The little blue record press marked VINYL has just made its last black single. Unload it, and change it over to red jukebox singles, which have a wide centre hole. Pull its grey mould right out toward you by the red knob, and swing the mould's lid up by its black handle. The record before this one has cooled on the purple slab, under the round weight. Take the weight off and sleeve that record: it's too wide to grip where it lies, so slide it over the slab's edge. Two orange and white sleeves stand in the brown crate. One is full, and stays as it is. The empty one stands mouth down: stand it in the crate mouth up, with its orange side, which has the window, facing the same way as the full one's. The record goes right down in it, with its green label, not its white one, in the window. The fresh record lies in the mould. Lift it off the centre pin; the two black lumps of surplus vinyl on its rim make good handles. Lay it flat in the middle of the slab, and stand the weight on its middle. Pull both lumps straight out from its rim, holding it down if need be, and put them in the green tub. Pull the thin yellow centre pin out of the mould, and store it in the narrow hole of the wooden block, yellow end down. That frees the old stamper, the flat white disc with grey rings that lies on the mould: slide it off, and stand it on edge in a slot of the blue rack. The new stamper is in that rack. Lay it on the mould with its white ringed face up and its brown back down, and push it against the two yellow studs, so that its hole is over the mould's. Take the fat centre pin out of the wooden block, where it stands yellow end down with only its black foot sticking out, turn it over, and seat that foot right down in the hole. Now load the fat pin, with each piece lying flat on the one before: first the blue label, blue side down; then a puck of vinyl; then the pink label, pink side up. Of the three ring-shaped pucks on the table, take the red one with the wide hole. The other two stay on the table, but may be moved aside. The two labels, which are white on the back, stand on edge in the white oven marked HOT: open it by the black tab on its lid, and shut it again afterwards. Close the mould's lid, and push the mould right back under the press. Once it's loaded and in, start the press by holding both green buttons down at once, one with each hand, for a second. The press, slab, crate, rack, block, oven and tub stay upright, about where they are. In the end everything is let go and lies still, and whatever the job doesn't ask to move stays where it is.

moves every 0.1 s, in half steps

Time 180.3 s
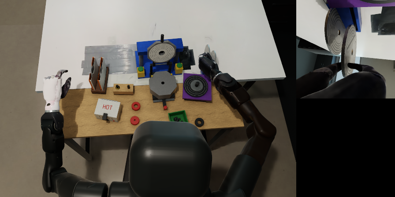C566 R580758418534552578406514531007e610727318 L422732379539545581474421556026e411768278

R498514498e500490504
hold
R506490506
R504494504
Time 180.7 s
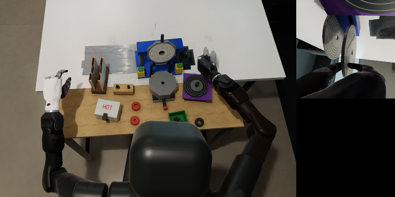C566 R578761418533553578406515530007e610726318 L422732379539545581474421556026e411768278

R504498502
R504500502
hold
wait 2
R502504500500504498498
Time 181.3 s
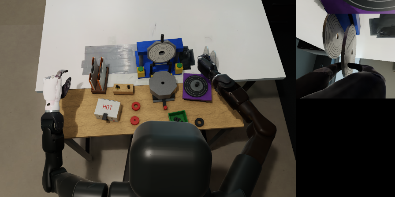C566 R579760418534552578406515531007e610726318 L422732379539545581474421556026e411768278

R504508502500508496498
R500512500500508494498
R494516498500506494498e491490511
R490518499e493486510
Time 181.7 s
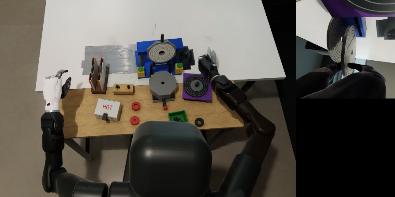C566 R581763418541551576409518537007e609726319 L422732379539545581474421556026e411768278

R492508500
R500500500
R500500500
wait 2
R492498500
R490494503
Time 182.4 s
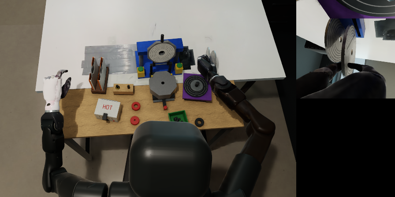C566 R580763418541551576409518537007e609725319 L422732379539545581474421556026e411768278

R492500502
R494506500
R494514498e496492506
R496518498e496492506
